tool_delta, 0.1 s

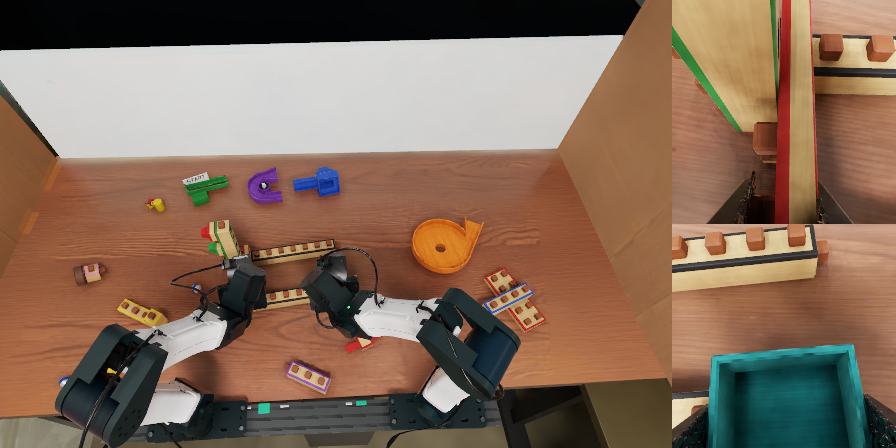R -10 896 433, -12 70 70, 99 1 17, 67. L -219 912 437, -12 69 71, 99 -1 17, 27. Camera 964, 0 83 56, 100 0 0

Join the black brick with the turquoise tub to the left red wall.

R500499496500500500522 L500500500500500500473
